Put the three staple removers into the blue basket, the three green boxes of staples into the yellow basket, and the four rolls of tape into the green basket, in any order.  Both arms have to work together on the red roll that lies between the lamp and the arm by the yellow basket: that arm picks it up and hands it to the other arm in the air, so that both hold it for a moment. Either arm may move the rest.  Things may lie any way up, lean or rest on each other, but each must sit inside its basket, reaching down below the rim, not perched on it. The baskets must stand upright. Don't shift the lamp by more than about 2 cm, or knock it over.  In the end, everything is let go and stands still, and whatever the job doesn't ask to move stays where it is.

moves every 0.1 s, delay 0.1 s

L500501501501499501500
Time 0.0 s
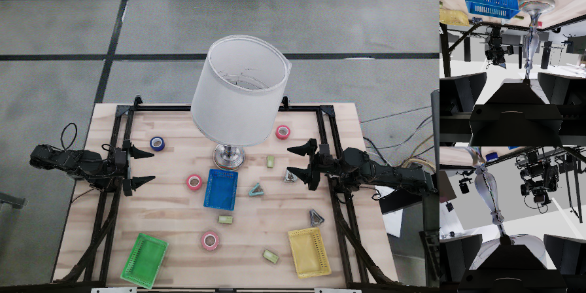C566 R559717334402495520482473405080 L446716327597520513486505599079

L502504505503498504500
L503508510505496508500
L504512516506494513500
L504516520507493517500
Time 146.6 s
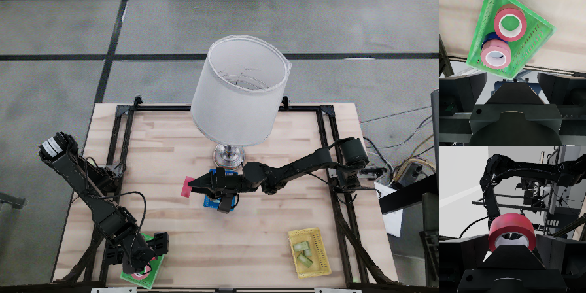C566 R478695304402486488485599507059 L439738255510591461598497518078

L538471542481471485500
L537469549479469483500
L532468555478468482500
L526468559478468481500
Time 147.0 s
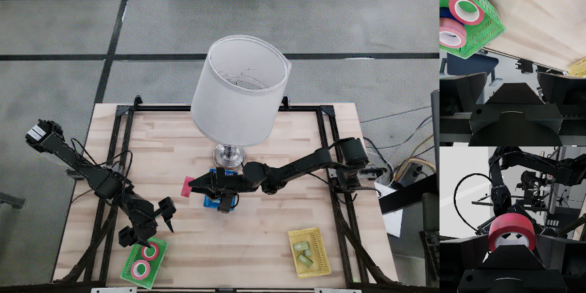C566 R478695304402486488485599507059 L455727271547573450581488558078

L519469559479469480500
L511473556481472480500
L505477551484476481500
L501482543486480484500
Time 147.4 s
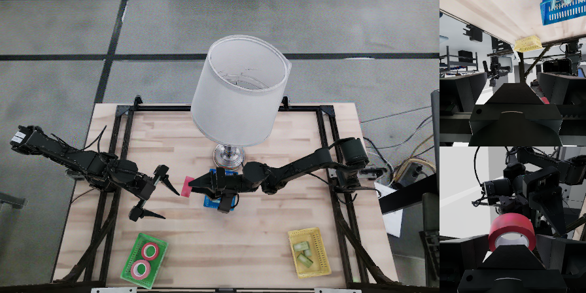C566 R478695304402486488485599507059 L463714294582541460547492588078

L499487532490486488500
L498492519494492493500
L499497508498497497500
hold
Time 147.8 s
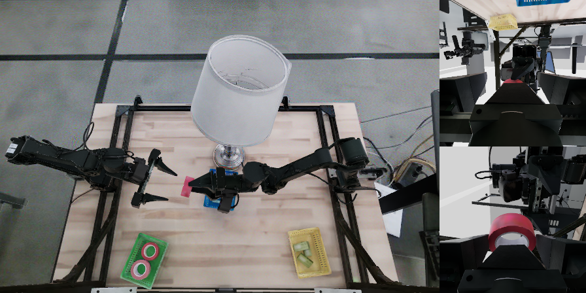C566 R478694304402486488485599507059 L463709305593524472529497596078

hold
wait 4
L502499499
L505498499
L508494498
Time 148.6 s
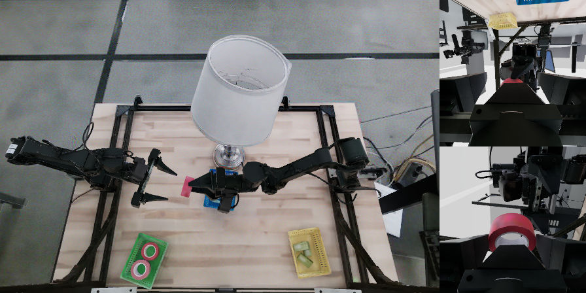C566 R478694304402486488485599507059 L463708305593522472530497595078

L510492497
L511491497
L511492497
L511491497
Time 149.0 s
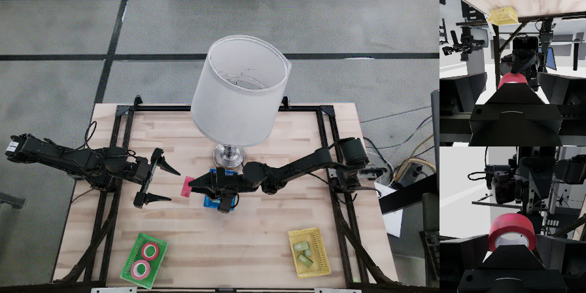C566 R478694304402486488485599507059 L467705304593523472530497595078

L511491497
L511490497
L511491498
L511489498
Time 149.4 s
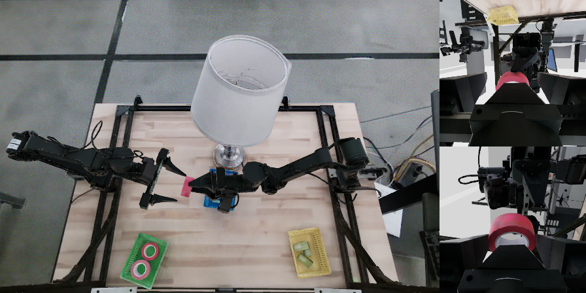C566 R478694304402486488485599507059 L472703303593524472530497595078

L510490497
L509489497
L509489498
L508490499
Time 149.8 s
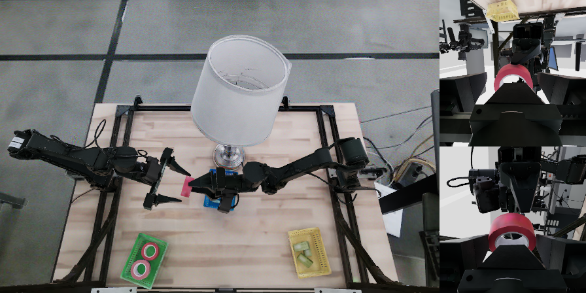C566 R478694304402486488485599507059 L476699302593524472530497595078

L506491498
L503495499500500500460
L501498500500500500460
L500500500499500500460
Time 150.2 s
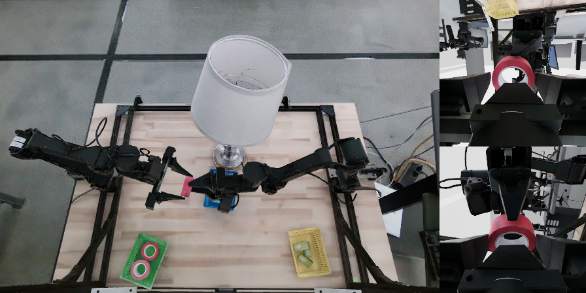C566 R478694304402486488485599507059 L478696301593524472530497595062

L500500500500500500460
L500500500500499500460
L500500500500499500460
hold
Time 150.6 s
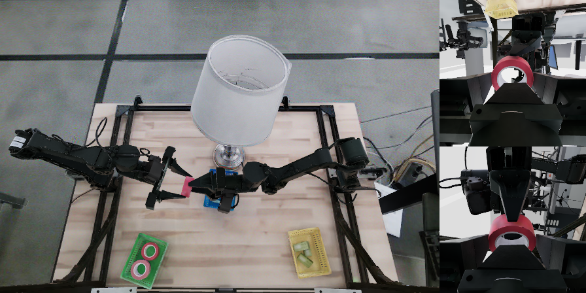C566 R478694304402486488485599506059 L478696301593524472529497596059

hold
hold
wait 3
R500500499501500501522
R500500500500500501522
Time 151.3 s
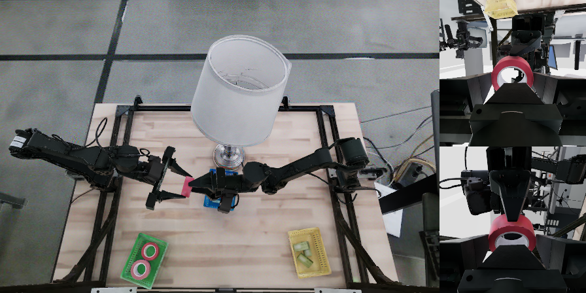C566 R478694304402486488485599507059 L478696301593524473529497596059

R499501500500500500519
hold
R504501499
R509503497
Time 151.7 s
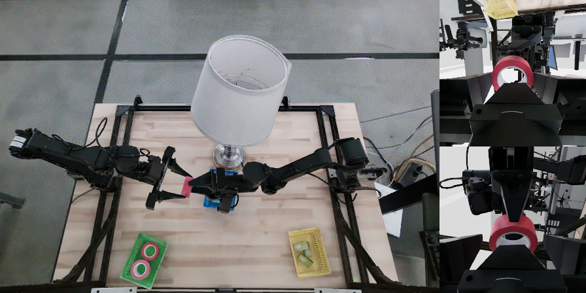C566 R478694304402485488484598507079 L478696301593524473529497596059

R512504497
R513503496
R514503497
R514503497
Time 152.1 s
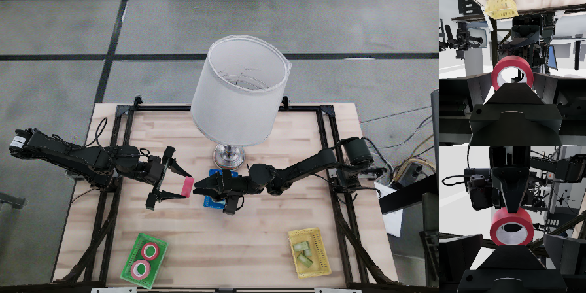C566 R482696303402485488484599507079 L478696301593524473529497596059

R509502497
R510499498
R512496498
R513497498
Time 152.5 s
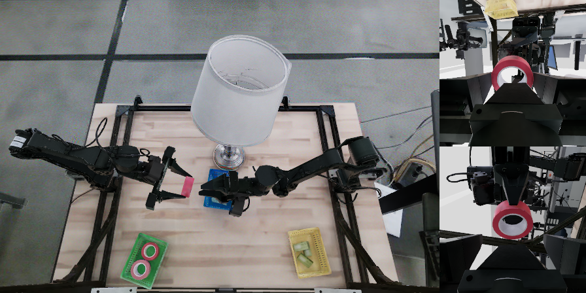C566 R487696302402485488484599507079 L478696301593524473529497596059

R512497498
R511498499
R510495499
R511491499
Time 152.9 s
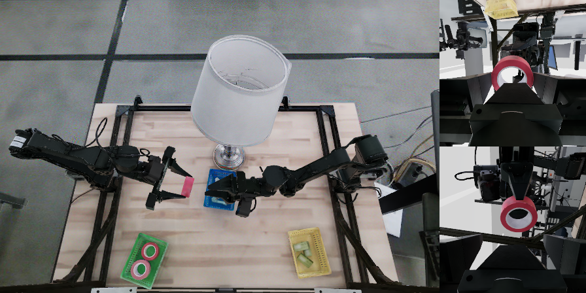C566 R492694301402485488484598507079 L478696301593524473529497596059

R511490500
R511489500
R507493500
R506493500
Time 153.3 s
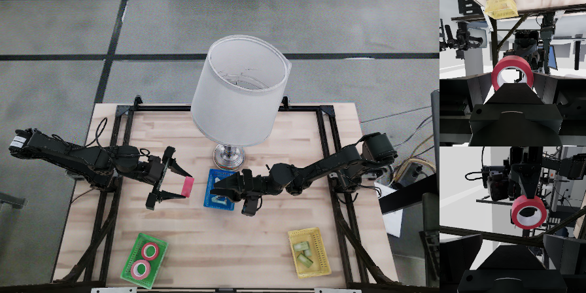C566 R496690301402485488484598507079 L478696301593524473529497596059

R507490501
R506492501
R503496500
hold
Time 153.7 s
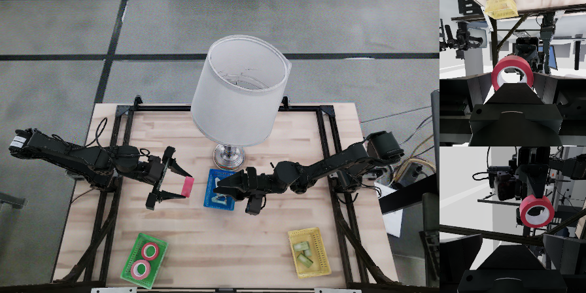C566 R498687301402485488484598507079 L478696301593524473529497596059

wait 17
L500502497501502501490
L500510490504504505490
L500522478508508511490
L498533468513513515490
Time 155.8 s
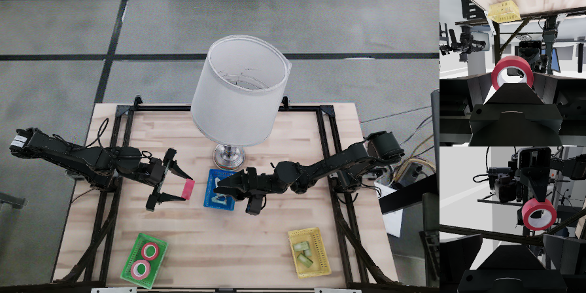C566 R498687301402485488484598507079 L478699298591529470533496594059

L493541461517517518490
L485547456520521521490
L477550455522524523490
L468552456524527523490
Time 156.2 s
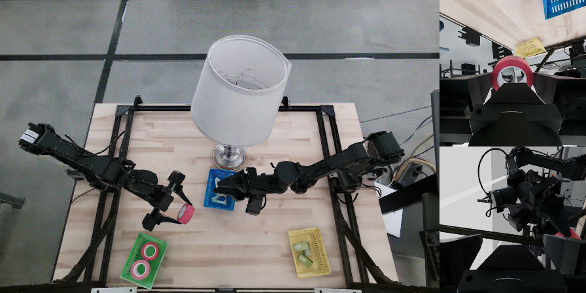C566 R498687301402485488484598507079 L473717283570559461557486581059

L460549460525529522490
L455546466525530522490
L452540473524530520490
L452534480522528519490
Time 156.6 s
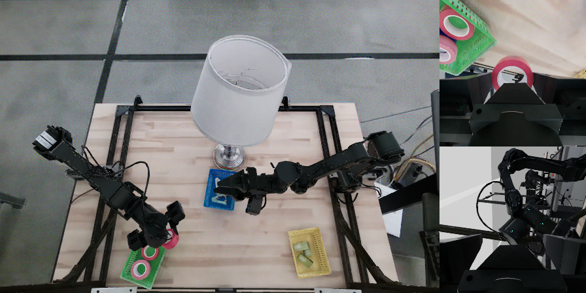C566 R498687301402485488484598507079 L456736268531589466588486545059

L456527486519525516490
L464519492515521513490
L473513496512516510490
L484507498507509506490
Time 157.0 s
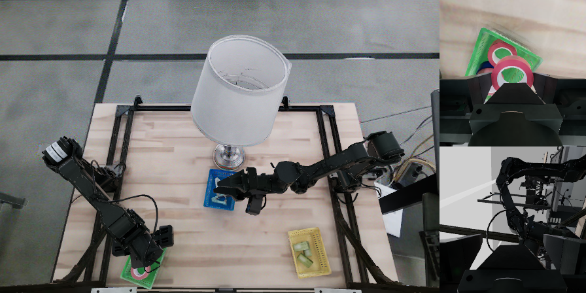C566 R498687301402485488484598507079 L439746264503599484599499511059

L493503499503504503490
hold
hold
hold
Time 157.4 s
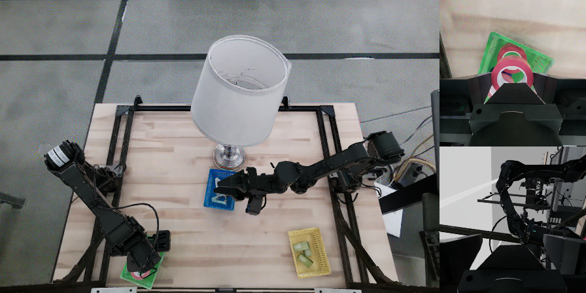C566 R498687301402485488484598507079 L436747264498599489600502506059

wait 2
L500502500
L500504500
L500508500
L500511500
L500512500
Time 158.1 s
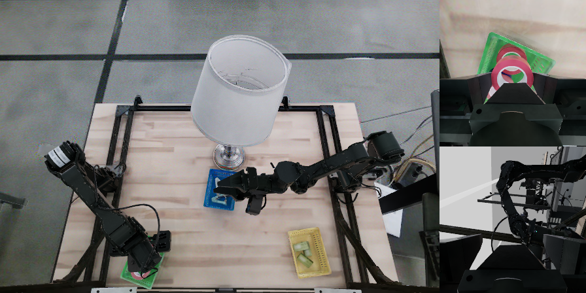C566 R498687301402485488484598507079 L436749264498599489600503506059

L500512500
L500512500
L499513500
L499510500
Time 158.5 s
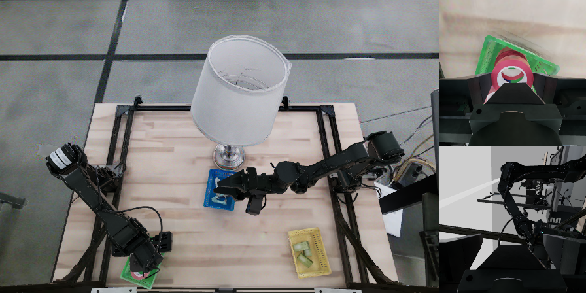C566 R498687301402485488484598507079 L436754264498599489600503506059

L500508500
L500504501500500500514
L499501500500500500507
L499497500500500500506
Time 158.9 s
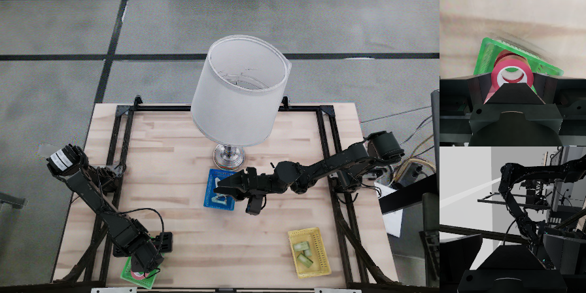C566 R498687301402485488484598507079 L436757264498599489600502506063

L499495500
L500490500
L500487500
L500485501
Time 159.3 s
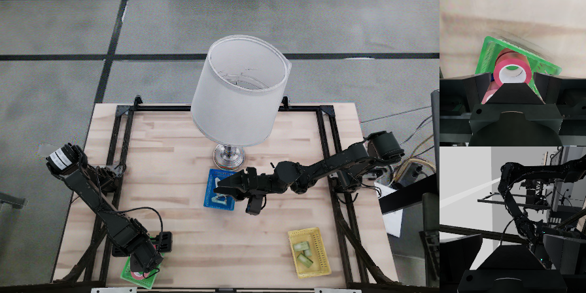C566 R498687301402485488484598507079 L436754264498599489600503505066

L500485500
L499486502
L497487503
L496490504500500500513
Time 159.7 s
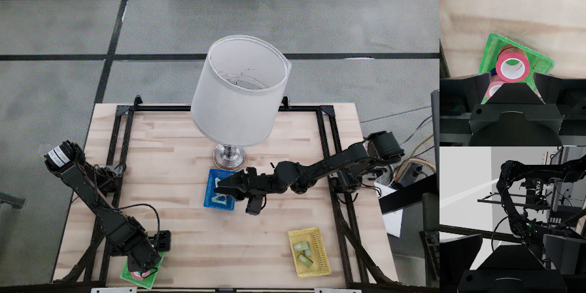C566 R498687301402485488484598507079 L436748264498599489600503506066

L496492505500500500513
L498496503500500500508
L499499501
hold
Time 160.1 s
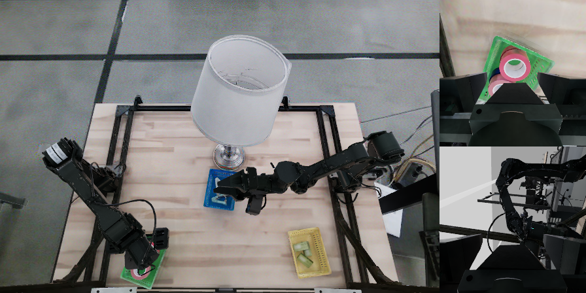C566 R498687301402485488484598507079 L435745266498599489600503506078

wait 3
L495494510
L483483531500497500500
L473478547500495500500
L475484541500496500500
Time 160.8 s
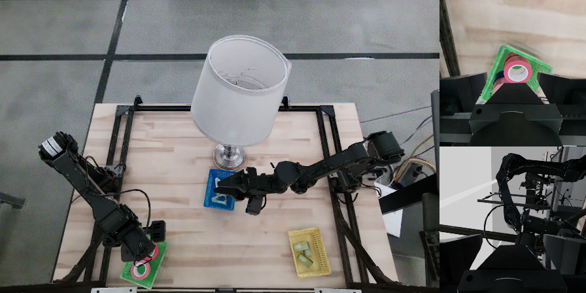C566 R498687301402485488484598507079 L431741273499599488600502508078

L488494520
L497499504
hold
hold
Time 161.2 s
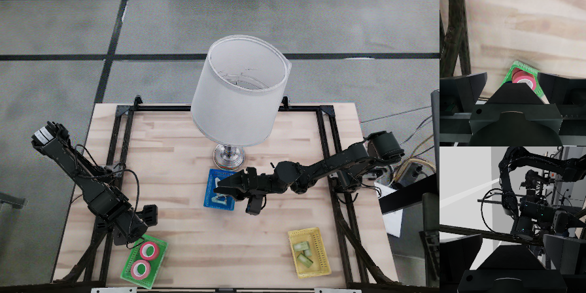C566 R498687301402485488484598507079 L426738281499599488599502511078

hold
hold
hold
hold
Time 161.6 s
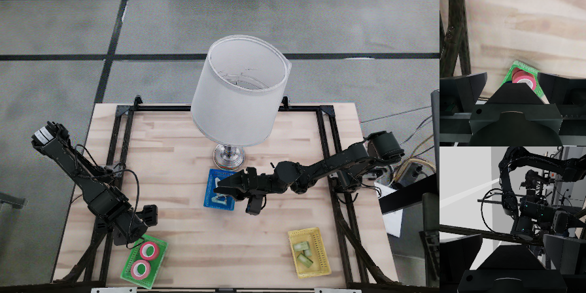C566 R498687301402485488484598507079 L426738281499599488599502510078

hold
hold
hold
hold
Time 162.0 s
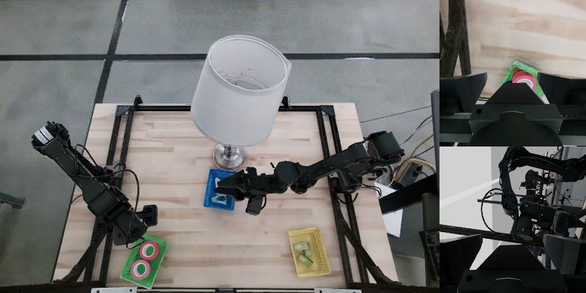C566 R498687301402485488484598507079 L426738281499599488599502510078

hold
hold
hold
hold
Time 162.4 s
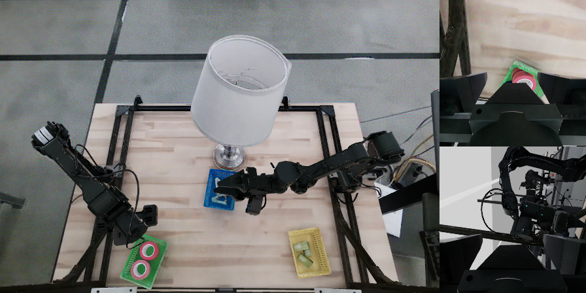C566 R498687301402485488484598507079 L426738281499599488599502510078

done
